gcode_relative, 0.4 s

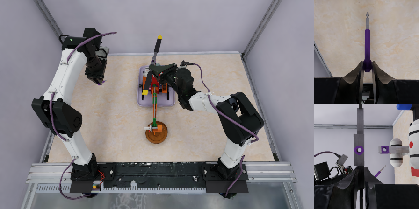R 434 20 240, 82 57 0, 0 0 -100, 10. L 374 272 217, 29 8 -95, -14 -98 -12, 14. Camera -114 -18 855, 49 2 -87, 0 -100 -2

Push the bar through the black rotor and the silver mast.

T1 G91 G1 X0.0 Y0.0 Z0.0 A0.1 B0.0 C-0.1 S0.0
T2 G91 G1 X16.5 Y-16.6 Z10.0 A-4.3 B-2.4 C-15.2 S0.0
